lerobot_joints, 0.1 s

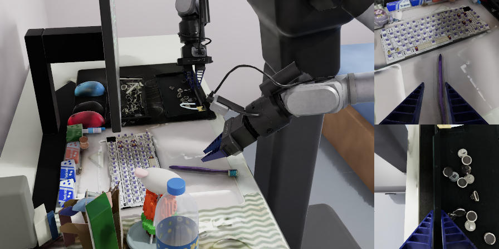R joints -45 -92 101 -105 37 -21 -33, 159 -328 17, 0 50 -86, 100 0 0, 14. L joints 40 26 -25 -133 -3 29 83, 231 148 64, 73 -27 -62, -35 -94 0, 36. Camera 444 1051 688, -16 -85 -50, -98 18 0
{"right_j1.pos": -45.0, "right_j2.pos": -92.4, "right_j3.pos": 100.7, "right_j4.pos": -104.8, "right_j5.pos": 36.6, "right_j6.pos": -20.7, "right_j7.pos": -33.2, "right_grip.pos": 13, "left_j1.pos": 40.3, "left_j2.pos": 25.6, "left_j3.pos": -25.2, "left_j4.pos": -133.4, "left_j5.pos": -3.0, "left_j6.pos": 28.5, "left_j7.pos": 83.2, "left_grip.pos": 35}

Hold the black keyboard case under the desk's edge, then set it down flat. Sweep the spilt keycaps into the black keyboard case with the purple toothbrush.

{"right_j1.pos": -45.2, "right_j2.pos": -92.4, "right_j3.pos": 100.8, "right_j4.pos": -104.5, "right_j5.pos": 36.4, "right_j6.pos": -20.9, "right_j7.pos": -33.4, "right_grip.pos": 26, "left_j1.pos": 40.3, "left_j2.pos": 25.6, "left_j3.pos": -25.2, "left_j4.pos": -133.4, "left_j5.pos": -3.0, "left_j6.pos": 28.5, "left_j7.pos": 83.2, "left_grip.pos": 35}
